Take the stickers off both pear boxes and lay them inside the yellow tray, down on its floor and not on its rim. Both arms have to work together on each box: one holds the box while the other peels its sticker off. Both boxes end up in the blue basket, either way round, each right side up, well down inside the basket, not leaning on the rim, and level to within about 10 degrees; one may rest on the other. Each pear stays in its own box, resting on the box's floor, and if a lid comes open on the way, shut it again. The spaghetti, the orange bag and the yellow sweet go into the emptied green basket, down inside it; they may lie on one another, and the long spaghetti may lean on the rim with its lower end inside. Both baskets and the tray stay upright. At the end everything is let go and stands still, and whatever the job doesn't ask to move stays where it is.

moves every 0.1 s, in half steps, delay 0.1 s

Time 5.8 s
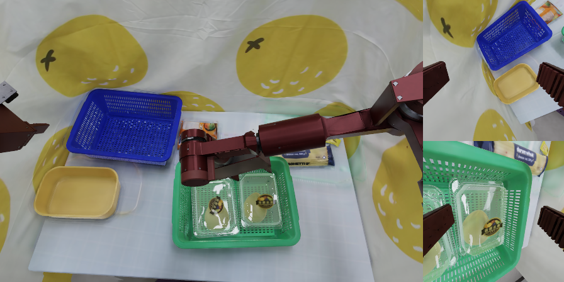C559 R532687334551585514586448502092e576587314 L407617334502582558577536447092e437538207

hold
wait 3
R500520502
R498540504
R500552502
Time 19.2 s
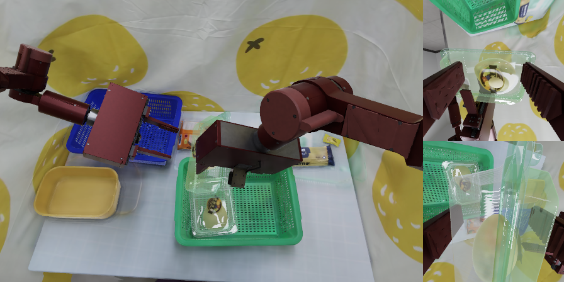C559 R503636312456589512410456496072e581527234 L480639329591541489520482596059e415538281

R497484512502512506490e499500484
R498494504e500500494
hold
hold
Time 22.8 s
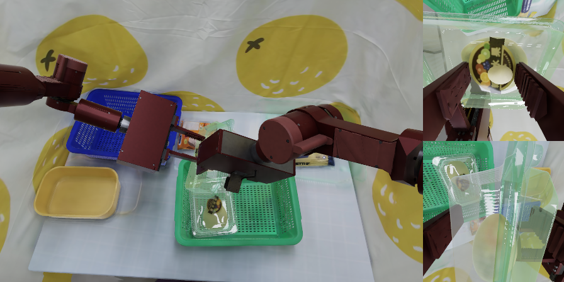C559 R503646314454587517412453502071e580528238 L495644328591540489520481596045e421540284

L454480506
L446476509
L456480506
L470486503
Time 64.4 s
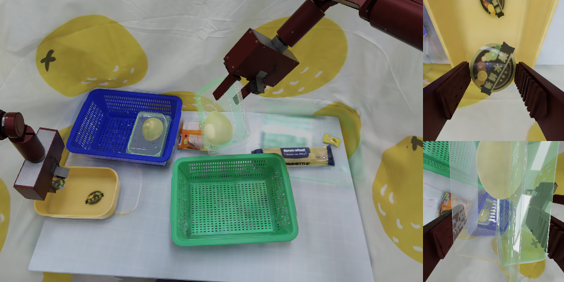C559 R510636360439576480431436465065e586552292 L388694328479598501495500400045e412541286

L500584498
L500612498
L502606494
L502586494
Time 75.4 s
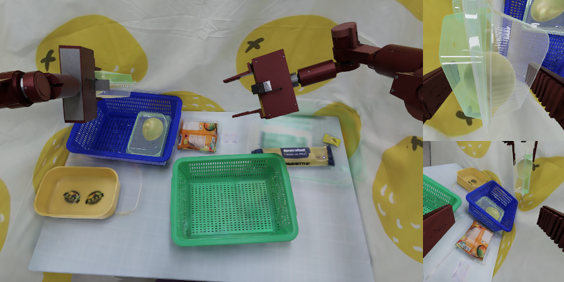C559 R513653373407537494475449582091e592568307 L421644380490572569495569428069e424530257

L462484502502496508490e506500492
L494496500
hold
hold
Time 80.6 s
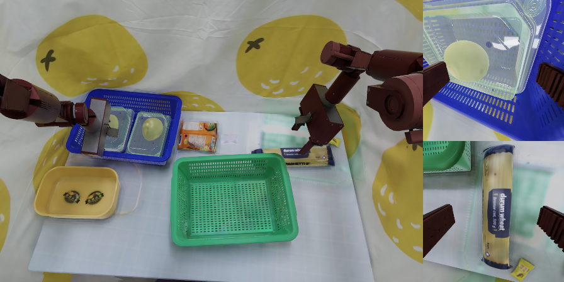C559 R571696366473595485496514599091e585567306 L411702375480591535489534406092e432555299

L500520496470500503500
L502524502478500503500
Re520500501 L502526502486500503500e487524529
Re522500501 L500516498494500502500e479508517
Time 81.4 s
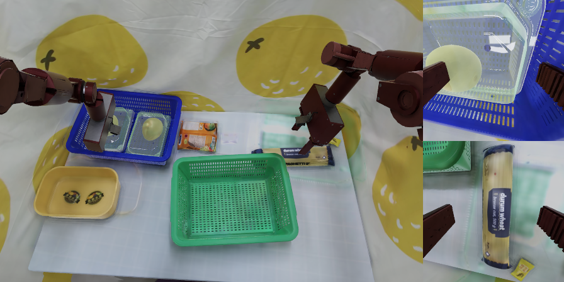C559 R571696366473595485496514599091e588567306 L411704374477596518488516402092e432560303

Re516502501 L500462498
Re520500501 L500448496504500500500
L500428496508500500500
L500410494508500500500e481446443
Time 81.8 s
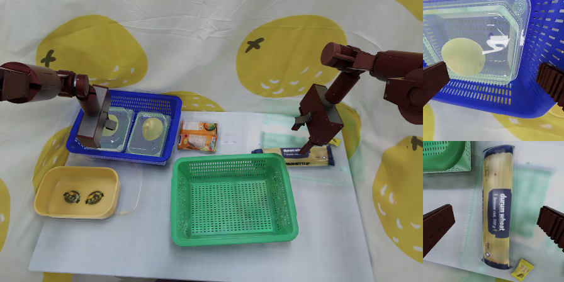C559 R571696366473595485496514599091e590567306 L411694374478595521489519402092e431553297

L500400492e479444437
L497388488
L499386484
Re514502501 L499390486
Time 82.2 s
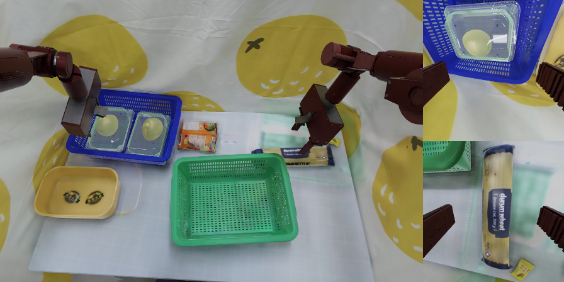C559 R571696366473595485496514599091e590567306 L411673371478595523489521403092e428542283

Re516502501 L499396486
L500424490
L500448494e480482469
L500476496e483490485
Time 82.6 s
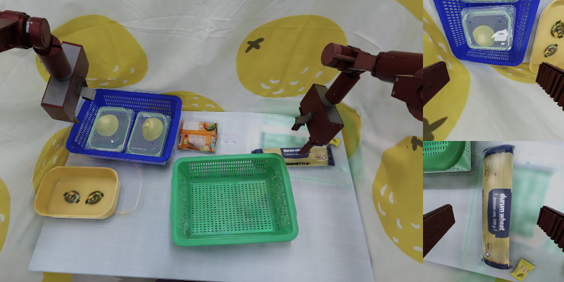C559 R571696366473595485496514599091e592567306 L411654369478595524489522403092e427536272

L500494498
hold
hold
R508508502
R514516503
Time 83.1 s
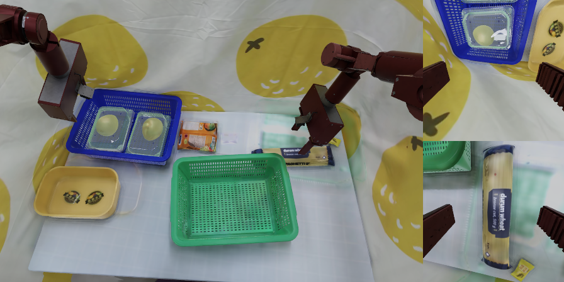C559 R571696366473595486496514599091e592567306 L411652368478595523488521403092e425535271

R514542501
R512568495
R508574492
R503576488
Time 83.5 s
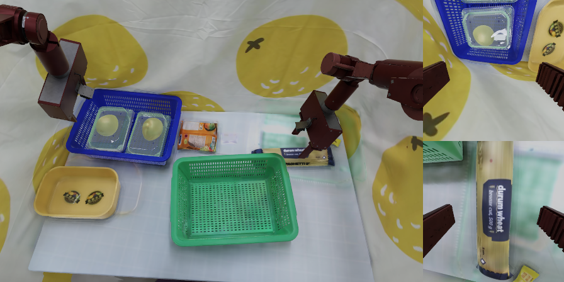C559 R573706367473595486496513599091e594572309 L411652368478595523488521403092e425535271

R501564490
R500552492
R500538494
R500526494
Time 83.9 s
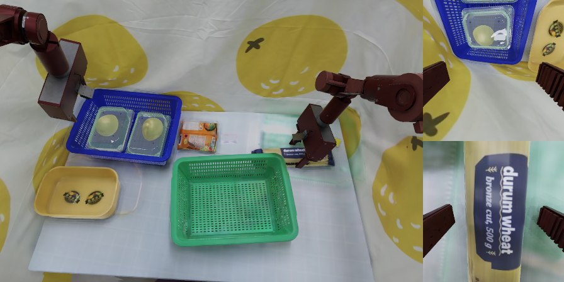C559 R574720364473595486496514599091e594579313 L411652368478595523488521403092e425535271

R502512498500500500460
R502502500500500500460
R500500500500500500460
R500500500500500500460
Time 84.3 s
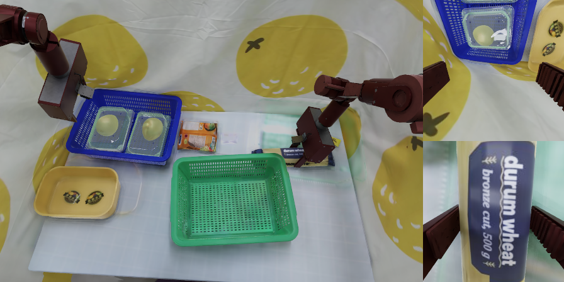C559 R574721365473595486496513599068e594580314 L411652368478595523488521403092e425535271

R500500500500500500460
R500500500500500500460
R502492504
R504484508
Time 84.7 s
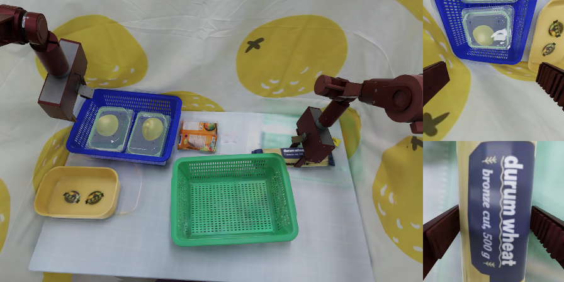C559 R574721364473595486496514599068e595580313 L411652368478595523488521403092e425535271

R509462514
R511444521
R507424522
R503410516
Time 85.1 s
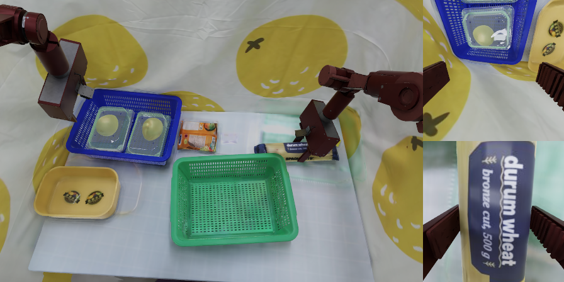C559 R576712367474595485495514599068e595577312 L411652368478595523488521403092e425535271

R501402516
R499394518
R499420514
R500454508
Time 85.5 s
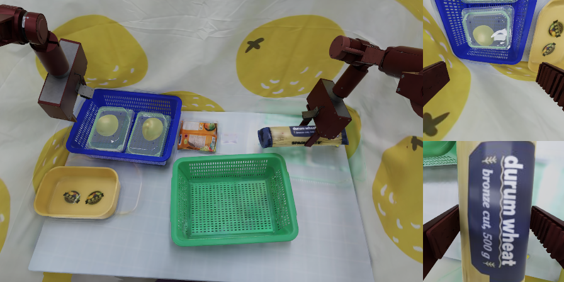C559 R576692370473595485496514599068e595568307 L411652368478595523488521403092e425535271

R500478504
R500492502
R500500500
hold
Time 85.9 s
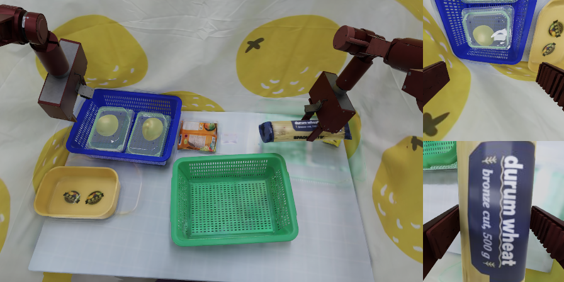C559 R576688371473595485496514599068e595566305 L411652368478595523488521403092e425535271

R494500496498502500490e502498500
R477500481496504500490e504492494
R454502462496506502490e503482486
R431500443494508502490e505472478
R414496426492508500490e505468472
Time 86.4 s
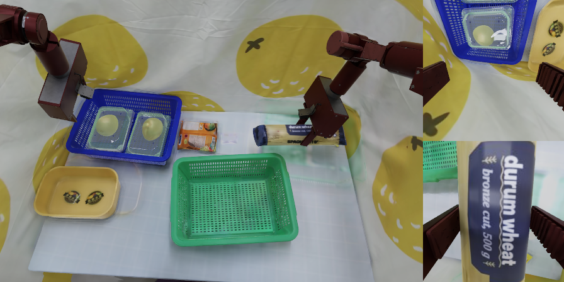C559 R570689365473595484500517599068e595563303 L411652368478595523488521403092e425535271

R396488415494504500490e504464466
R385482404e504462462
R383478394500498498490e502460460
R382468390502496498490e502460458
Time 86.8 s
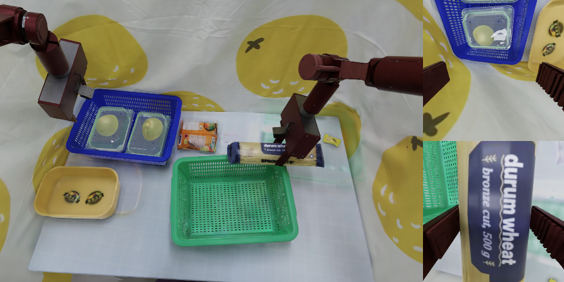C559 R547686346473594481504521598068e596556296 L411652368478595523488521403092e425535271

R394468387504492500490e500464458
R406468391506490502490e500466460
R417468400508490502490e500470462
R434474413508490502490e501476470
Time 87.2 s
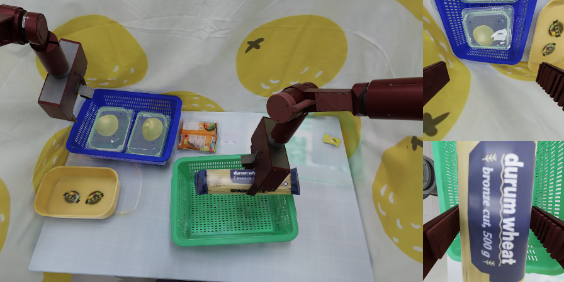C559 R525680321474595482499519598068e596549288 L411652368478595523488521403092e425535271

R455480434506490502490e501482474
R474488461504494502490e499488484
R491494486e500494492
hold
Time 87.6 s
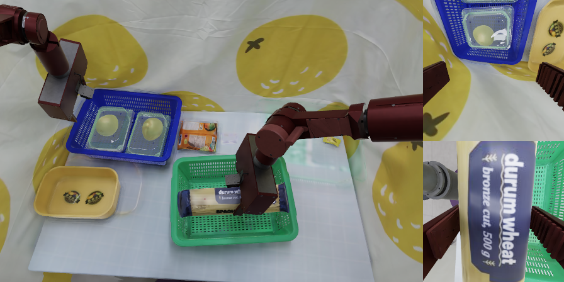C559 R517677310474595484494515599068e596545283 L411652368478595523488521403092e425535271

hold
hold
hold
R500522500
R500544500
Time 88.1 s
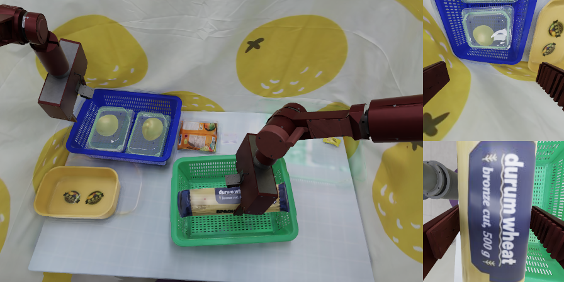C559 R517677310473595485494514599068e595546284 L411652368478595523488521403092e425535271

R500582500
R500614498
R500624494
R502620496
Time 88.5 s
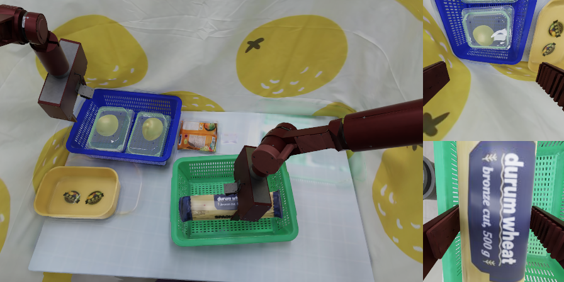C559 R517695311473595485495514599068e589553292 L411652368478595523488521403092e425535271

R500602498
R502590494
R500558498
R500530498
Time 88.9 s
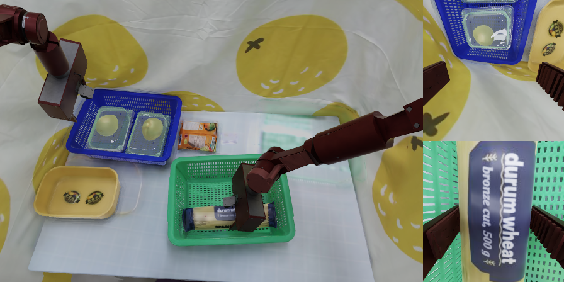C559 R517716310473595485495514599068e580564302 L411652368478595523488521403092e425535271

R500512498500500498514e506512510
R500502500500500500512e510508507
R500500500500500500508
hold
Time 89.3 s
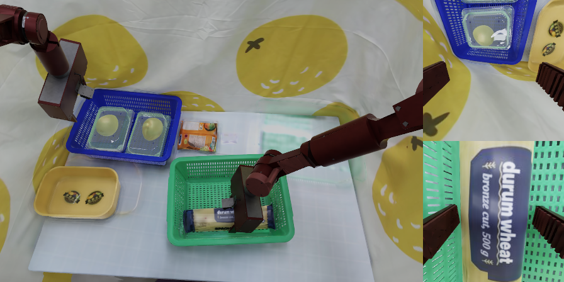C559 R516718310473595485494514599080e580566304 L411652368478595523488521403092e425535271

hold
hold
R500474498
R500448498
R500408502500500502512
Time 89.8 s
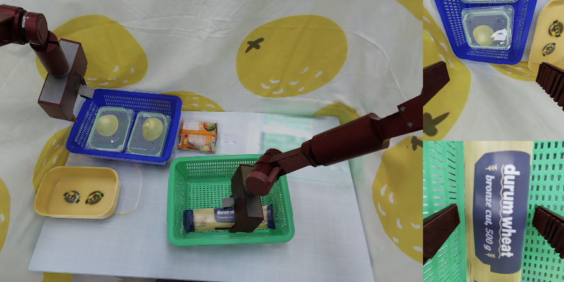C559 R517715310474595485495514599080e581564302 L411652368478595523488521403092e425535271

R500374502500500502512e565436445
R498392504
R498428504
R500466502
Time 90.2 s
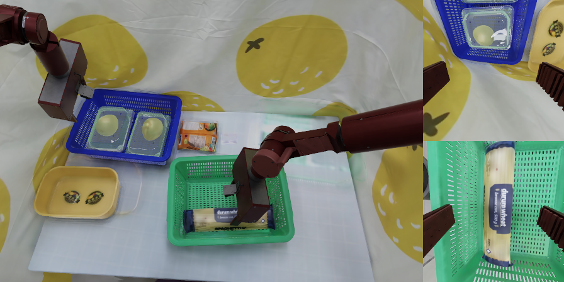C559 R516693311473595485495514599091e591553293 L411652368478595523488521403092e425535271

R500492500
hold
hold
R509500514500500498500e498500500
R537504554504506492500e500502502
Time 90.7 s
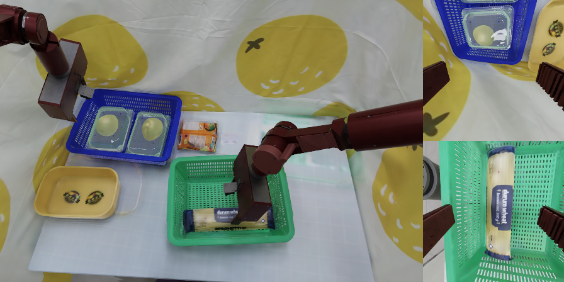C559 R517690311473595485495514599091e593552291 L411652368478595523488521403092e425535271

R575504602505512486500e502504506
R615500642507516480500e504508510
R650492663507520476500e505508512
R685478671507520472500e503510512
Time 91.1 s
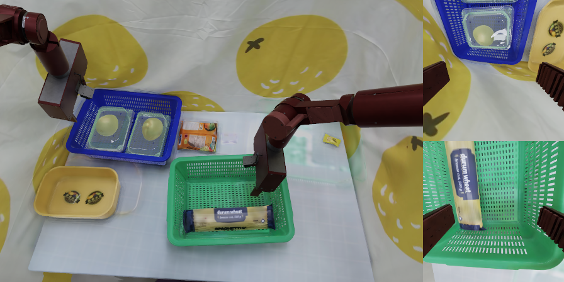C559 R536690335484598491506510599091e593552292 L411652368478595523488521403092e425535271

R706458664508520470500e503510512
R715438641508520468500e502508510
R704422618506518470500e500508510
R687412595505514474500e501508512
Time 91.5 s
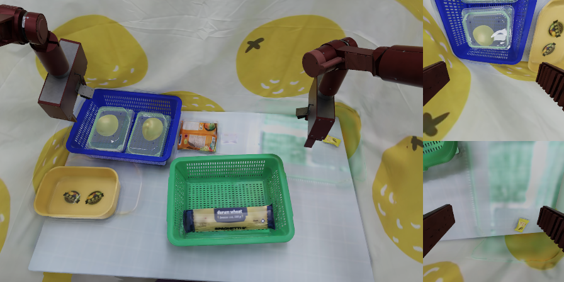C559 R580679368506600498521501598091e594554295 L411652368478595523488521403092e425535271

R654412572505510478500e500506508
R612430544503508484500e498506506
R565458521501504490500e498502504
R522492501e500504504
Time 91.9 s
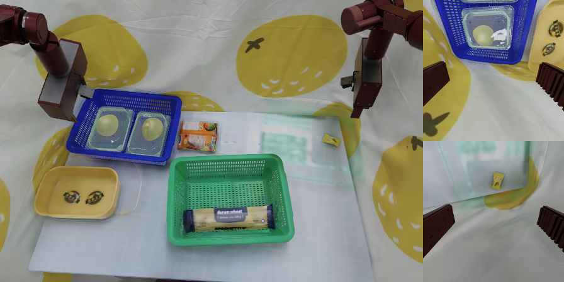C559 R607664379519598497526498597091e594555296 L411652368478595523488521403092e425535271

R508496506
R508496506
R508498506
R508498506
R508496506
R508496506
R508496506
R506496506
R508498506
R508498506
R508496506
R508496506
R508498506
R508516506502504498475
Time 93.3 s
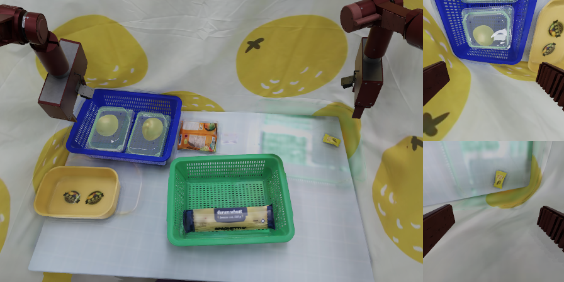C559 R607664379519598496525499597091e593556297 L411652368478595523488521403092e425535271

R506536506502504498475
R510574509502502498493
R517614513
R500500500500500500500
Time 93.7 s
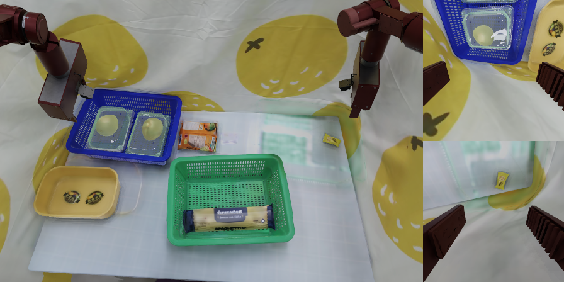C559 R605672381519598499527496596066e592556297 L411652368478595523488521403092e425535271

R500500500500500500500
R523444517506504496500
R513456511
R510462507
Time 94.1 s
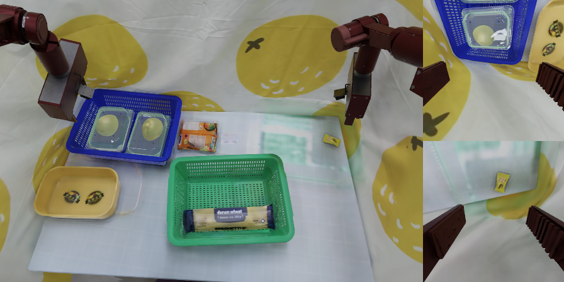C559 R607675379520598496528498596066e592559300 L411652368478595523488521403092e425535271

R517450517506500498500
R504474510e508490492
R504494504
R504498504
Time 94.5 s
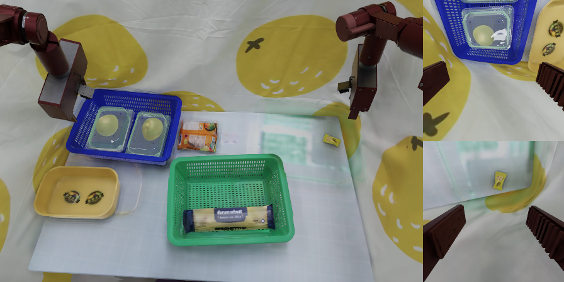C559 R607670379520598497527498596066e592557298 L411652368478595523488521403092e425535271

R504498504
R504496504
R502498504
R502498504
R504496504
R504498504
R504498504
R496498498502502500492
R486498493502502500492
R473500483502500498500
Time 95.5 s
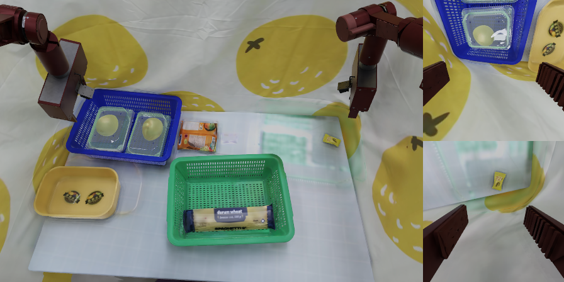C559 R607669380520598498528496596060e591557298 L411652368478595523488521403092e425535271

R459506476500498496500
R463538488497492488500
R474566503499488478500e457534528
R483584513497488472500e454554542
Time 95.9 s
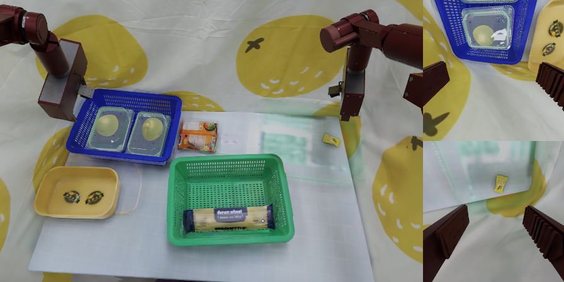C559 R601673378527596500525493597059e584557298 L411652368478595523488521403092e425535271

R485594519497484470500
R487598519497484470500
R489592519495486470500e458586546
R491568514497488478500e486570537
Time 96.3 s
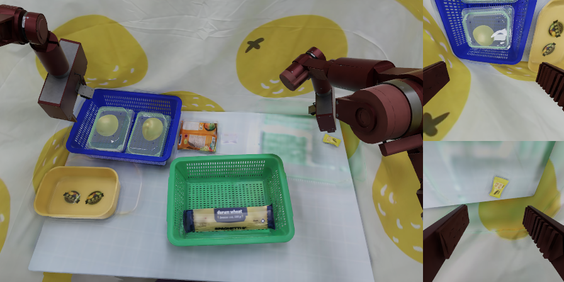C559 R598692381547588501513492599059e573571306 L411652368478595523488521403092e425535271

R492550506497492486500
R498524504498496494500
R500508502
hold
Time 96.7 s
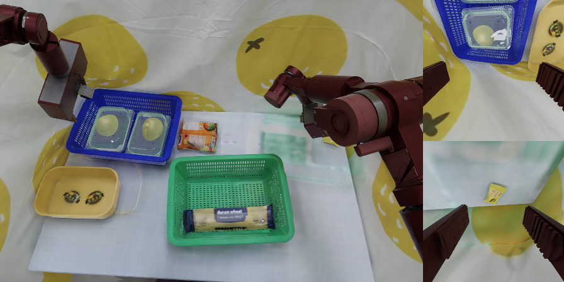C559 R597701383555583503507492599059e570580311 L411652368478595523488521403092e425535271

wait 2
R504508500
R510516500
R520530499
R528544501e545528520
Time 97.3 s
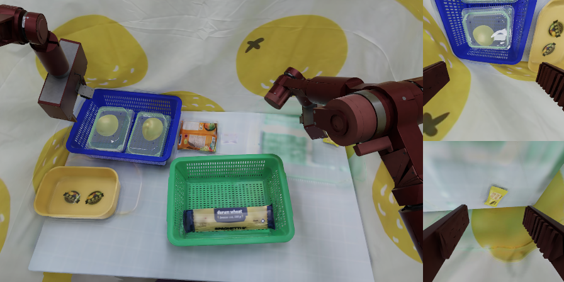C559 R598703383555584502507492599059e572582312 L411652368478595523488521403092e425535271

R532550500e553534523
R534550500
R528542499
R522534499
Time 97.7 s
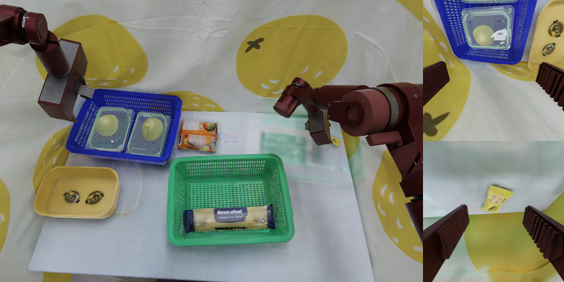C559 R605713383555584502508493599059e579588316 L411652368478595523488521403092e425535271

R518526501e533524510
R516522499e535524510
R514520499
R512520499
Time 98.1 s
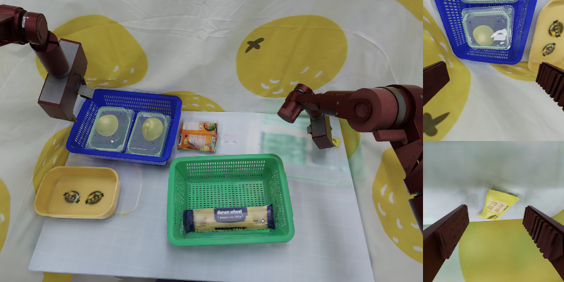C559 R609719383555584502507493599059e584592318 L411652368478595523488521403092e425535271

R510514500
R506510500e520514505
R502504502500502500495e518510503
R500502500500502500495
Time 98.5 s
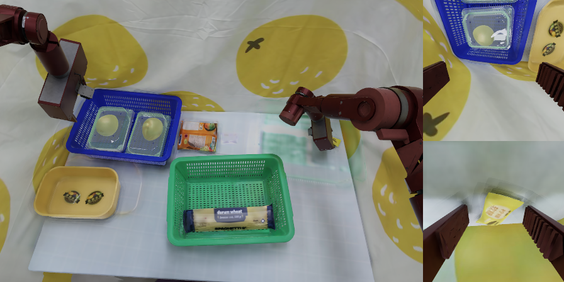C559 R610721383555584502507492599057e586594319 L411652368478595523488521403092e425535271

R500500500500500500491
R500500500500500500491
R500500500500500500491
R500500500500500500491
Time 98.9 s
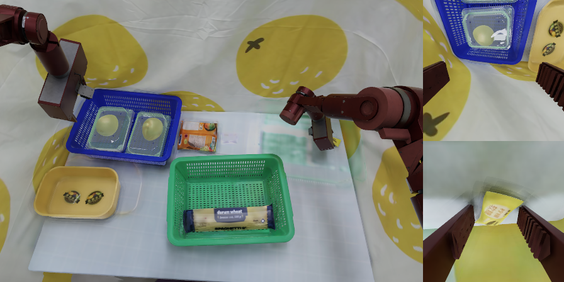C559 R611721384555584502508492599044e587595319 L411652368478595523488521403092e425535271

R500500500500500500491
R500498500500500500491
R502500500500500500491
R500500500500500500491
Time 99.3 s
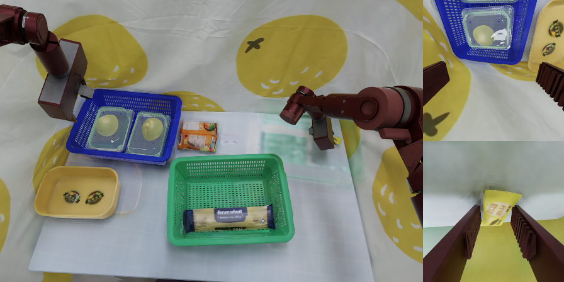C559 R611721384555583502508492599031e587594319 L411652368478595523488521403092e425535271

R500500500500500500491
R500502500500500500491
R500500500500500500491
R500500500500500500491
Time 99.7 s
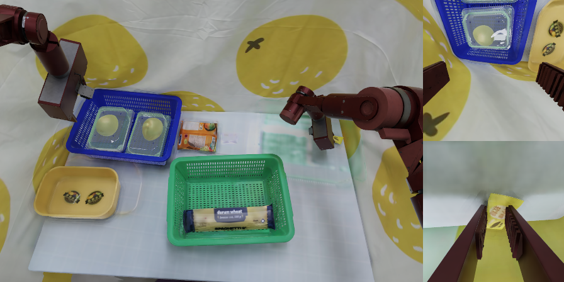C559 R611721384555583502508492599016e587595319 L411652368478595523488521403092e425535271

R500500500500502500493
R500500500500502500495
R500502500500500500495
hold
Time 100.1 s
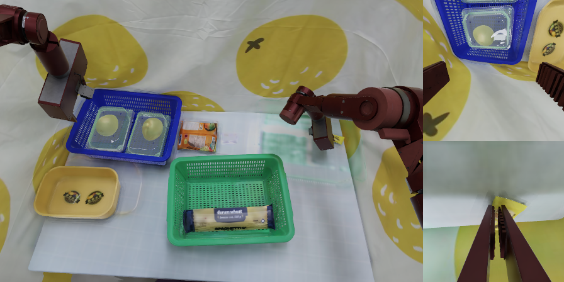C559 R611721383555583502508493599002e587595319 L411652368478595523488521403092e425535271

hold
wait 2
R494490500
R490480499
R478460495
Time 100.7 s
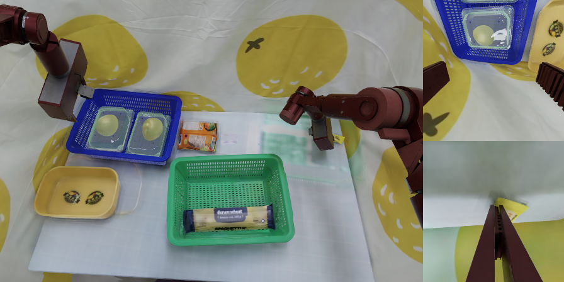C559 R610720383555583502509493599000e587593318 L411652368478595523488521403092e425535271

R468438494
R462422492e503448480
R459414486e505444476
R455406484
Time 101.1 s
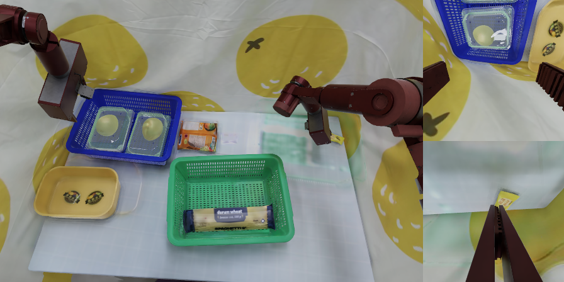C559 R602707381555584501508493599000e585585315 L411652368478595523488521403092e425535271

R453402484
R465428490
R476450493
R490476497e514490495
